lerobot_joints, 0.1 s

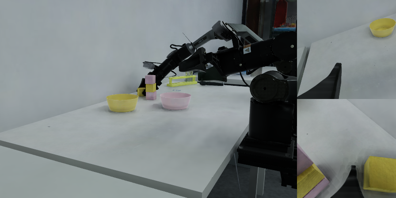R joints 5 143 -105 67 38 -98, 571 -121 20, 44 60 -66, 80 -60 -1, 59. L joints -5 0 -1 4 22 13, 180 290 171, 96 -4 -28, -13 -94 -30, 100. Camera -63 967 245, 47 -86 -20, -88 -48 0
{"right_j1.pos": 5.1, "right_j2.pos": 143.2, "right_j3.pos": -105.1, "right_j4.pos": 66.9, "right_j5.pos": 38.1, "right_j6.pos": -98.2, "right_grip.pos": 59, "left_j1.pos": -5.0, "left_j2.pos": 0.2, "left_j3.pos": -0.7, "left_j4.pos": 3.6, "left_j5.pos": 22.0, "left_j6.pos": 13.1, "left_grip.pos": 100}

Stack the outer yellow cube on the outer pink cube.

{"right_j1.pos": 5.1, "right_j2.pos": 143.2, "right_j3.pos": -105.1, "right_j4.pos": 66.8, "right_j5.pos": 38.0, "right_j6.pos": -98.2, "right_grip.pos": 60, "left_j1.pos": -5.0, "left_j2.pos": 0.2, "left_j3.pos": -0.7, "left_j4.pos": 3.6, "left_j5.pos": 22.0, "left_j6.pos": 13.1, "left_grip.pos": 100}
